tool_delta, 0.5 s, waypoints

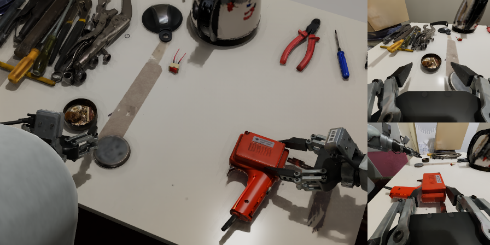R 162 904 538, -86 34 38, 40 -1 92, 57. L -208 906 621, 16 45 88, 98 0 -18, 93. Camera 952, 0 83 56, 100 0 0

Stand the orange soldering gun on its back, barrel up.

R524505482504482499483 L500500500499501500501
